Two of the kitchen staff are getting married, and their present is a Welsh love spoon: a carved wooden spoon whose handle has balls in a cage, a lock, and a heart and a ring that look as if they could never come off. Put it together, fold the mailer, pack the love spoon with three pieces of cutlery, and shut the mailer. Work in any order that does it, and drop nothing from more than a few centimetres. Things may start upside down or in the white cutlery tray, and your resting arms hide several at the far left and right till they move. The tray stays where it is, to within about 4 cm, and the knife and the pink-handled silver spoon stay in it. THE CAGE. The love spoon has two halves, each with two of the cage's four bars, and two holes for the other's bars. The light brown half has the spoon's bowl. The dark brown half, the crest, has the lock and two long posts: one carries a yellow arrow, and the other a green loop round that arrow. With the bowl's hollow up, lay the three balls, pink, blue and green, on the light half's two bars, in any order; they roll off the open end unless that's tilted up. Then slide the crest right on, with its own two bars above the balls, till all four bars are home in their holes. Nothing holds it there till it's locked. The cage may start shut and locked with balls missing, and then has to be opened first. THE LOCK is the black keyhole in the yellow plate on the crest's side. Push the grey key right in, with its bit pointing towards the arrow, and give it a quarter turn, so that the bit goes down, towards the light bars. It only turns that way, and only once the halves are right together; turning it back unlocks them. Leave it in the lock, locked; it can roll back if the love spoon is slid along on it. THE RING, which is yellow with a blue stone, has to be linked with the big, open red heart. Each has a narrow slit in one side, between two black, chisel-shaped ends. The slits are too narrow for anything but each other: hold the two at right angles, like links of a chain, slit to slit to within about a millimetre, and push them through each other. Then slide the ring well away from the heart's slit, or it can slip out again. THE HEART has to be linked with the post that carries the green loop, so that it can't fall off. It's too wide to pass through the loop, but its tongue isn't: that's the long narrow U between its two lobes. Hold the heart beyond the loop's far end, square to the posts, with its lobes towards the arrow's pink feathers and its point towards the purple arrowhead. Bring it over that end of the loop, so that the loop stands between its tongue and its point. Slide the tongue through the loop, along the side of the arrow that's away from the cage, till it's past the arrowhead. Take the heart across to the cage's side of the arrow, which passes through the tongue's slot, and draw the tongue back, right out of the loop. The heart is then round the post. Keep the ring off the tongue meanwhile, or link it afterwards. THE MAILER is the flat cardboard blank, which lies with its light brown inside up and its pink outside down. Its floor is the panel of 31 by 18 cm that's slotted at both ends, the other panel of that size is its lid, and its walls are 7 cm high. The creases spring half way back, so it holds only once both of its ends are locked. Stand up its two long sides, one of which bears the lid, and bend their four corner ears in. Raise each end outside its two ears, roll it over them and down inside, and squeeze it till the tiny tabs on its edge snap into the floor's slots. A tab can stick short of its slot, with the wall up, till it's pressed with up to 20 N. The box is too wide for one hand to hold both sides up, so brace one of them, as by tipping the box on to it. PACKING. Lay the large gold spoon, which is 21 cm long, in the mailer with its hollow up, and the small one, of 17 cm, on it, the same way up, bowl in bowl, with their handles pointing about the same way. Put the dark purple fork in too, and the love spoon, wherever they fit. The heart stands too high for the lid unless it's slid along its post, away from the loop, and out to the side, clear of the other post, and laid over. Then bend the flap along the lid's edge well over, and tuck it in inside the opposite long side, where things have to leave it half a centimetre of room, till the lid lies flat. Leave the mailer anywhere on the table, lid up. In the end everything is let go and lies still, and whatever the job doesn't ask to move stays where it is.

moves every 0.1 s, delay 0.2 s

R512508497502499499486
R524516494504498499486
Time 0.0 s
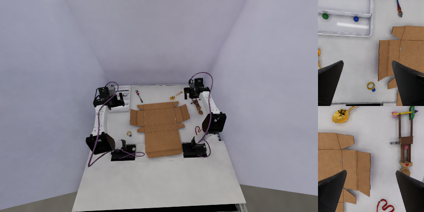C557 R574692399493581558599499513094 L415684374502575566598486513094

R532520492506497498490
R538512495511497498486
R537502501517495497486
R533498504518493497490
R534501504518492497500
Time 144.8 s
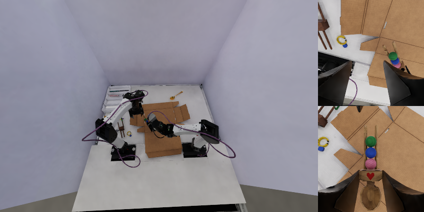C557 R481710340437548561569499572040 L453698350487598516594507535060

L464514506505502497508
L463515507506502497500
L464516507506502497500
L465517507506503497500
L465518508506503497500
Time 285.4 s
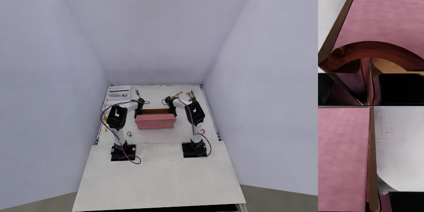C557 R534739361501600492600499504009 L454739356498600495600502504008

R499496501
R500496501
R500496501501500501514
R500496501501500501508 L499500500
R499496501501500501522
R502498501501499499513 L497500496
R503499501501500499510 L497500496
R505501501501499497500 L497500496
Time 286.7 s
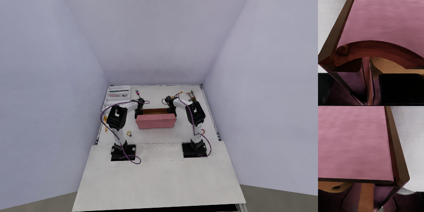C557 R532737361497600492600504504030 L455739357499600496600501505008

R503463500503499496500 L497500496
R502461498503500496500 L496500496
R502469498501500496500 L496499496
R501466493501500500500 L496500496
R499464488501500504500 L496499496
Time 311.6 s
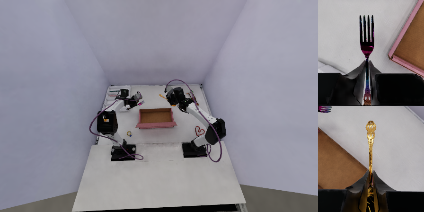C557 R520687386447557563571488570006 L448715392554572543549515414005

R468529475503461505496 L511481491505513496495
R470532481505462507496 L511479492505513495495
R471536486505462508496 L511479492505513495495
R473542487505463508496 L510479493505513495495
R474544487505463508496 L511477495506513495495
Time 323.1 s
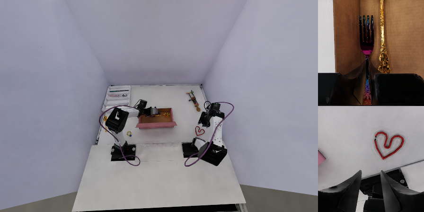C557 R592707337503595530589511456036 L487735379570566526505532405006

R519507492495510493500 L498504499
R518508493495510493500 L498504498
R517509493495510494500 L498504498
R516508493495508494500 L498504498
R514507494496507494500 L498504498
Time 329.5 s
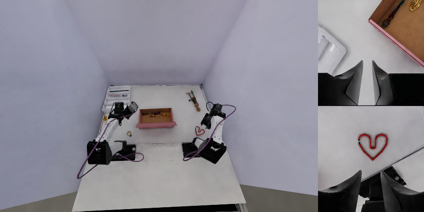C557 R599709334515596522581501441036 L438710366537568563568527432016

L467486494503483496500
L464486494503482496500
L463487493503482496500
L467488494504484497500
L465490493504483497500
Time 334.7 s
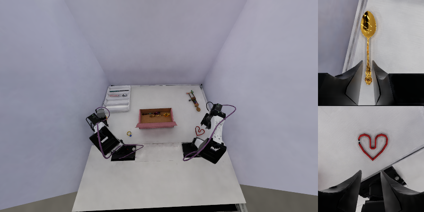C557 R599709334515596522581501441036 L373728349467573560594517530016

L497489506504501502500
L497489506504501502500
L495499510504502503500
L493506513504502503500
L493512514504502503500
L496517512503502502500
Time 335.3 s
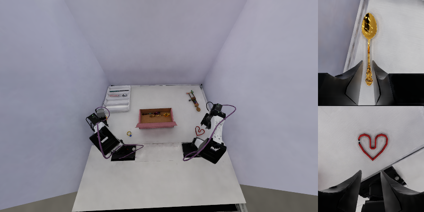C557 R599709334515596522581501441036 L372727350466571561594518531016

L496514511503502502500
L495508512504501503500
L495505512504501503500
L498503510503501502500
L499504509503502502500
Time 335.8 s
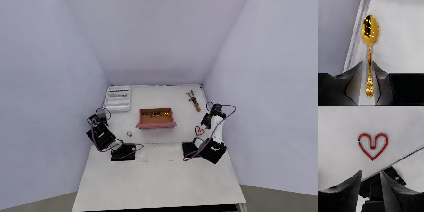C557 R599709334515596522581501441036 L370734352466571562593518531016

L499505508
L499508507
L500506506
L501503506
L502500505
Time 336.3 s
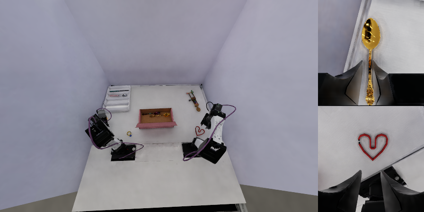C557 R599709334515596522581501441036 L368736354465569563593519531016

L502500504
L503501503
L503501503
L503501503
L503501503
L503501503
L503501503
L503501503
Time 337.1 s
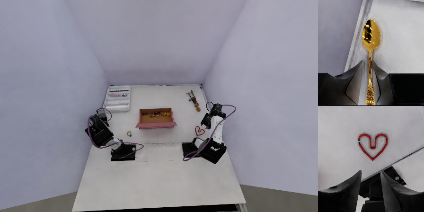C557 R599710334515596522581501441036 L368737355464568564593519531016

L502500502
hold
hold
hold
L501500500500500500483
L501500500500500499483
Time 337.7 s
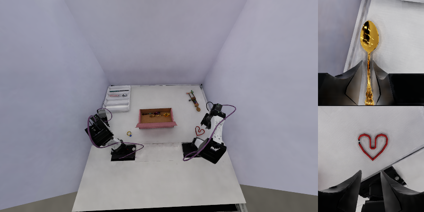C557 R599710334515596522581501441036 L368737355465568564593519530016

L501500500500500499490
hold
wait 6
L501482500
L502464500
L518449502500507500496
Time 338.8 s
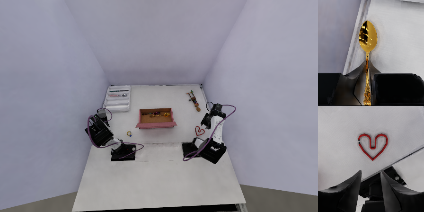C557 R599710334515596522581501441036 L369737355465568564593519530005

L531437507501513502496
L550442509500520502496
L562453505498524501496
L558466501496523500496
L551473499496521501496
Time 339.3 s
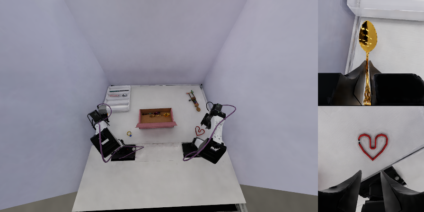C557 R599710334515596522581501441036 L379719358473566570596519520005

L544475500497518502496
L530480501498513502496
L530479502499514503496
L530477504500514504496
L537473505501517504496
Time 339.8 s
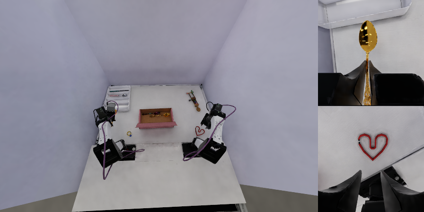C557 R599710334515596522581501441036 L399711359492569572598517495005

L528475505502513504496
L526476505503513504496
L529479505502513504496
L536478506502516504496
L542476508503518504496
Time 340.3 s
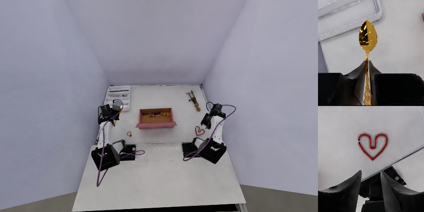C557 R599710334515596522581501441036 L412707361505570572596516478005

L540477507504517504496
L538479507504516504496
L538482507504516504496
L538484509504515504496
L536486510504514504496
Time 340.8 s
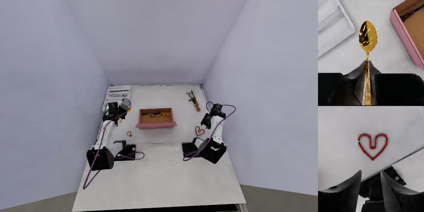C557 R599710334515596522581501441036 L430703362523569568587516454005

L537489511504515504496
L538489513505515503496
L538488515506514503496
L540488517507515502496
L541488519509516501496
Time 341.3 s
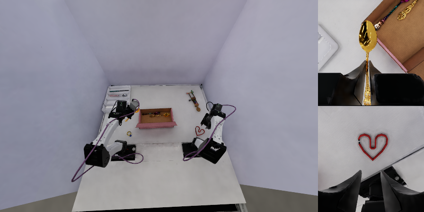C557 R599710334515596522581501441036 L447704362537572559574515434005

L541489520509516501496
L544491520510517500496
L547492520510518500496
L548493520510519499496
L548494520510519498496
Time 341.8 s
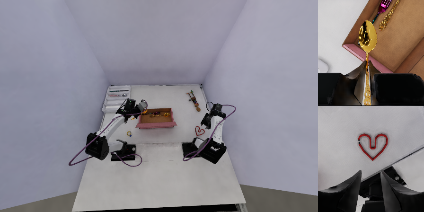C557 R599710334515596522581501441036 L463708364547573549559515421005

L549495520510519498496
L550496520510519497496
L538492518510515497496
L538493518510515497496
L539495518510515497496
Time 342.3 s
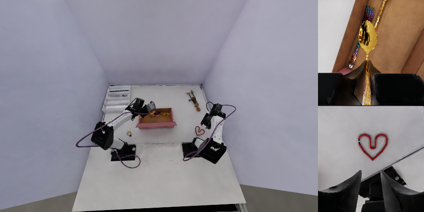C557 R599710334515596522581501441036 L479714366557574537541514410005

L546499518510517497496
L540498515509515497496
L534498514509513497496
L529494516509511496496
L528494516510511496496
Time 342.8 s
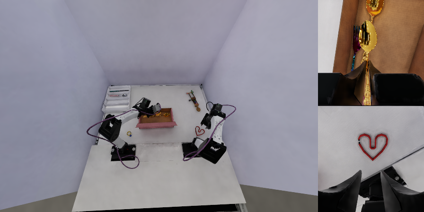C557 R599710334515596522581501441036 L491720368562573528526514404005

L526495514509510496496
L523494513508509497496
L521491513508508496496
L520490514508507496496
L518490512508506496496
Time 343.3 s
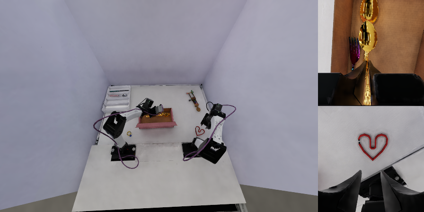C557 R599710334515596522581501441036 L497724369565573523517515403005

L518491512507506497496
L518491512507506497496
L516489512507506497496
L513488511507505497496
L511487510507504497496
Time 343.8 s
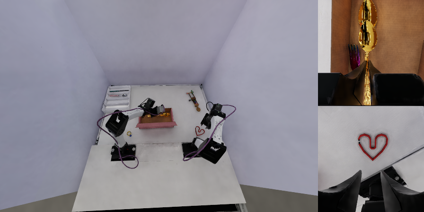C557 R599710334515596522581501441036 L501725370566572521513516402005

L511487510507503497496
L510487510507503497496
L510487510507503497496
L509487510506503497496
L509488510506503497496
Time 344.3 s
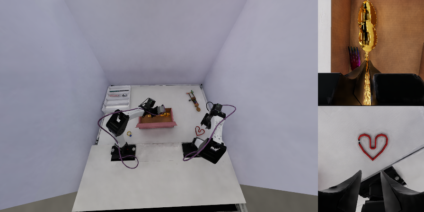C557 R599710334515596522581501441036 L502726370567572520512517402005

L509488510506503497496
L509488510506503498496
L509488510506502498496
L508488510506502498496
L508488510506502498496
L508488510506502498496
L508488510506502498496
L508488510506502498496
L508488510506502498496
L507490509506502498496
L505494506504502499496
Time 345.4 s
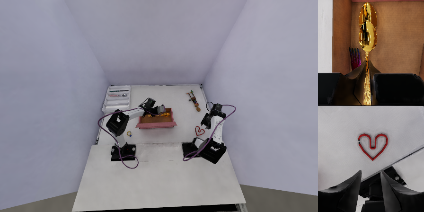C557 R599710334515596522581501441036 L502725370567571521512517402005

L502498503
L501499502
hold
hold
hold
